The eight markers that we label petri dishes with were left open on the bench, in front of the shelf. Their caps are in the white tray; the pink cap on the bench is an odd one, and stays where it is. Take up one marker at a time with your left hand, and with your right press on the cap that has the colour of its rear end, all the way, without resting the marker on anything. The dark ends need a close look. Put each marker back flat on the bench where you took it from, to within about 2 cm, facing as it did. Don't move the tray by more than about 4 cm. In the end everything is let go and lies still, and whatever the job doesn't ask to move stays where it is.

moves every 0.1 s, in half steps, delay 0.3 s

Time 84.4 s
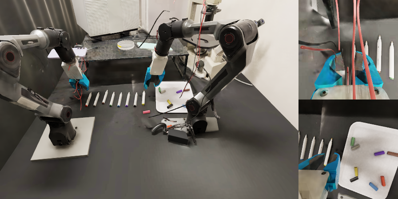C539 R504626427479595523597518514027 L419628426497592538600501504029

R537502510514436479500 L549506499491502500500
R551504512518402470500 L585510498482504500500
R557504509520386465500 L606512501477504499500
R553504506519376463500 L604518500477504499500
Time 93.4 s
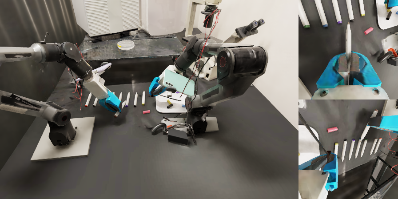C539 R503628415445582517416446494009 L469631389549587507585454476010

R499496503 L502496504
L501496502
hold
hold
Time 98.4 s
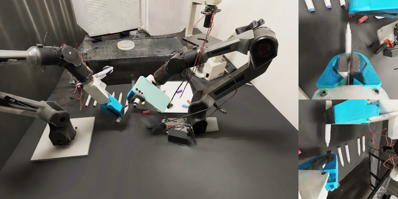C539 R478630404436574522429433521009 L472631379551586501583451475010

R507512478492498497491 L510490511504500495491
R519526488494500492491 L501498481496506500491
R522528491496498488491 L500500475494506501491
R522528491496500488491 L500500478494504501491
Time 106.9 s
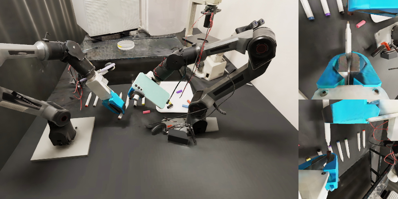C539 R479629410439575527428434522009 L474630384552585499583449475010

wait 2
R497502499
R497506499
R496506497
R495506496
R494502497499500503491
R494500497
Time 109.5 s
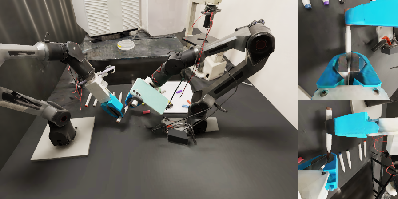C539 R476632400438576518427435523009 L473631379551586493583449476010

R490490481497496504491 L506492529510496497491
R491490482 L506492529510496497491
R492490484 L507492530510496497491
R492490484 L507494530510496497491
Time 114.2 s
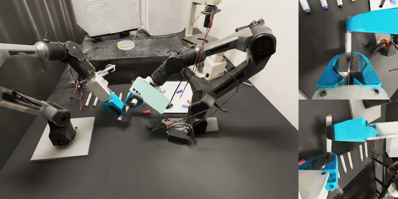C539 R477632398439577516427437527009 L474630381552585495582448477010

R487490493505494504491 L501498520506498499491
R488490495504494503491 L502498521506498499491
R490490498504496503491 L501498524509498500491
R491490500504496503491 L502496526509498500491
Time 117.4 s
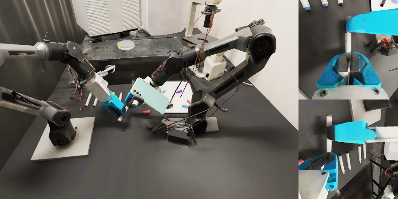C539 R476631398438577516427436522011 L474630381552585495582448477010

R526526516498510492500 L507494471490504498491
R526526516497510490500 L506496472490504498491
R524526515496510493500 L505498475492502497491
R539504505498506492500 L504498482
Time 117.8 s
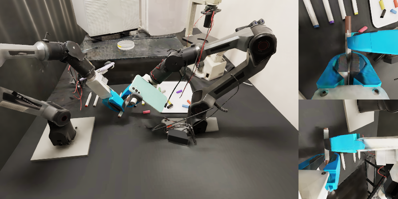C539 R473627398434573516429432519026 L473630388552585503583451474010

R552482495499504494500 L503498489
R595476500485512481500 L487500514498498505491
R631480513473520467500 L470502538502494512491
R656500522460532446500 L443500577509486529491
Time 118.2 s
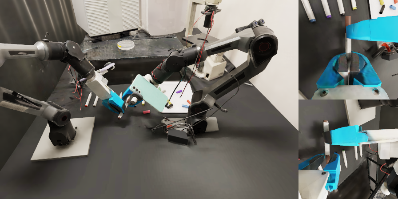C539 R476627399435574518429433522026 L474630385552585500582449475010

R665518517451540433500 L418504611514476544491
R655532529466548443500 L397504635520466560491
R647544540486552456500 L386504645525462568491
R626548529498544467500 L388506640522464563491
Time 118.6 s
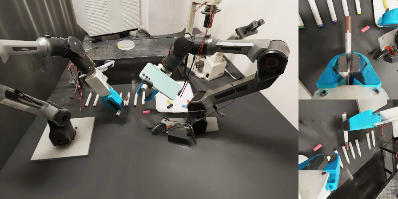C539 R496623404453587516423451541026 L470629391545589502587456477010

R610550512499536473500 L393504635522468554491
R580550497485522472500 L413518609515480533491
R553546493474514468500 L432528585509490518491
R529530491479508477500 L456538555506498508491
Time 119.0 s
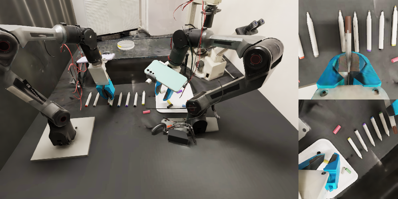C539 R517629410478596517428472564026 L454631412510598517599491493010

R516514496488504486500 L479544533506502503491
R512504496495502494500 L487538518506504503491
R510500497497502495500 L489530510
R510500497 L489518510
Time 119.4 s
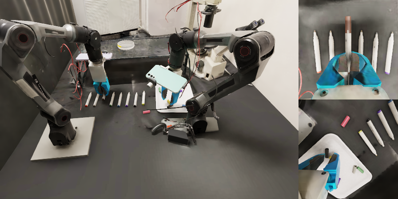C539 R524635409491599510431487571026 L445635423499598520600501501010

R509500495 L489512510
R507500496 L489506510504502503519
R505500497 L491504509504500503519
L491504509504500503514
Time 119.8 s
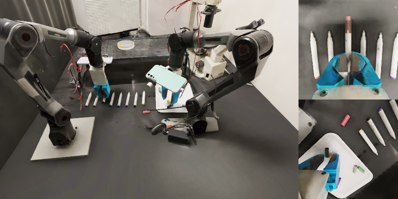C539 R524635410492599509431487572026 L444640424499598521600501499010

L490504507
L492504506
L495502503
hold
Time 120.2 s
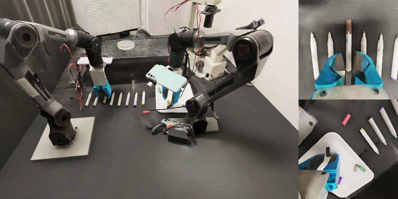C539 R525635410493599509432488572026 L444640425499598522600501500027

L498476501
L500450500
L528424497500502500500
L557406493
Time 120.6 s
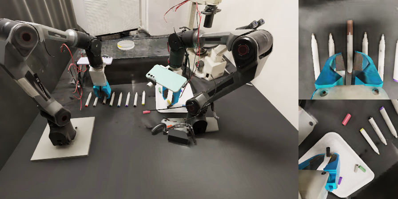C539 R525635410493599509432489572026 L443641425498597522600502499027

L608438486
L641476480497502499500
L647510479
L638522479
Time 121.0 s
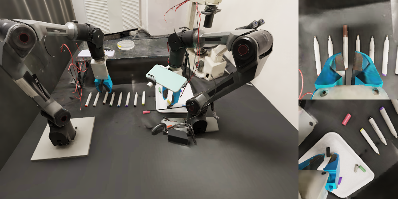C539 R525635410493599509432489572026 L449630425498597523600503498027

L613522484500500500500
L595522488
L566520492
L546518496
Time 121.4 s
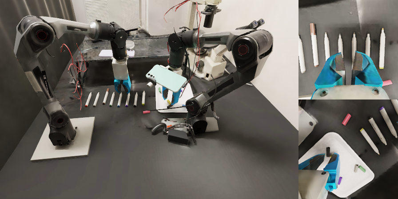C539 R525635410493599509432489572026 L472632423498598522600503497027

L527508499
L519498501
L515492503
L513490502
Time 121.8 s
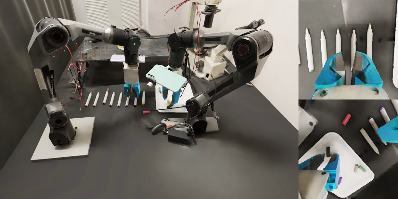C539 R525635410493599509432489572026 L481637421496598522600505497027

L513492502
L512492501
L509494500
L504496500
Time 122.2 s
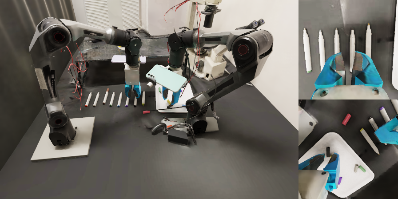C539 R525635410493599509432489572026 L482637421496598522600504497027

hold
hold
hold
hold
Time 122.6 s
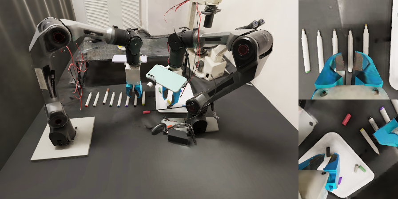C539 R525635410493599509432489572026 L483636421497597522600503497027

R504504495501502502500 L500510500
R510506488501506502500 L500522500
R510516488494506497500 L500532500
R510524488486504491500 L496542497
R507532492485502488500 L492540493
R504536495485500488500 L489534492
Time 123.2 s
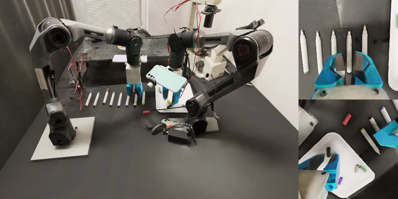C539 R525636409493599509432489573026 L484637422498597523600503497027

R502532499492502493500 L490524494
R500528500 L493516495
R498518501 L494512497
R501514497 L493512495
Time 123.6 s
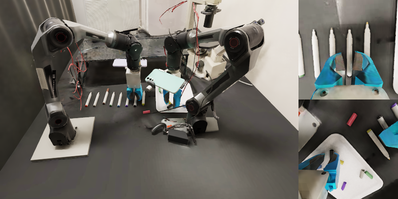C539 R527640407501600499432501574026 L483642422498597523600503497027

R503510496500502500474 L493512495498500501473
R503510496498502501474 L493512495498500501473
R504510495498502501487 L490510494499500503486
R504508495500500500492 L490508494497500504491
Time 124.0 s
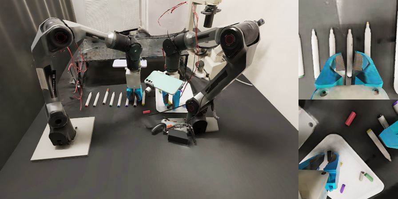C539 R527642407501600499433501574020 L483642422498597523600502497021

R503508496500500500492 L491508496497500504491
R503508496500500500492 L491506496497500504491
R503486496508500507492 L493484495
R501464497517500516492 L494462497
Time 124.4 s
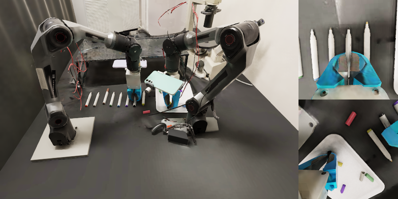C539 R527643407501600499433501574009 L484643422499597524600502497010

R476436506526490529492 L490436472495506487491
R451414514532480540492 L492412450493514470491
R413430510523462540492 L491422410493522447491
R379450507513450538492 L485446381491528435491
R354466511524446546492 L489470375494528433491
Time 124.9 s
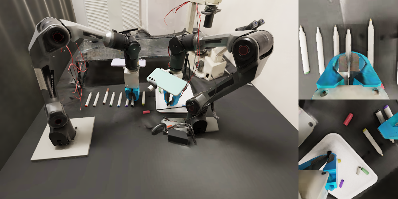C539 R525637409490599511432486572009 L481639419499598521600502494010

R340474523540448558492 L497474386495526435491
R347480522546456557492 L505474411500518448491
R359484515546464548492 L509472432503514458491
R379482507534478534492 L513472455505508470491
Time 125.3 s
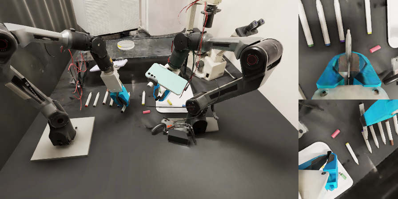C539 R508631409466593515422463551009 L474634398530595511594472483010

R399480501524488524492 L510474472506506477491
R427484495513498516492 L511476487504502487491
R451490492507500510492 L512478496504502491491
R472492494503502505492 L513478504503500494491
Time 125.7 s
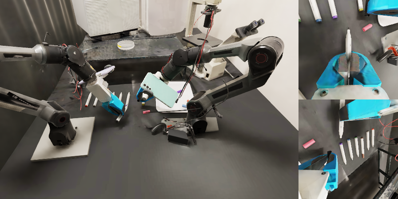C539 R487632409442578523426437525009 L472633385549587506585454477010

R484492499 L512478505503500494491
R488490504 L512478505503500494491
R488486504 L512478505503500494491
R488486504505498504492 L512480505502498495491
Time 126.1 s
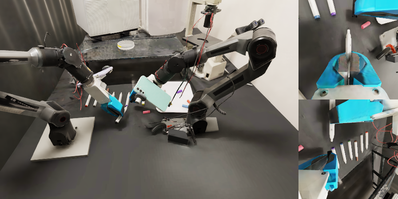C539 R481632408439575525428434523009 L472633384551586506584452476010

R488486504503498505492 L510484506
R490486503 L509488504
R493490504 L505492502
R495494503 L503496501
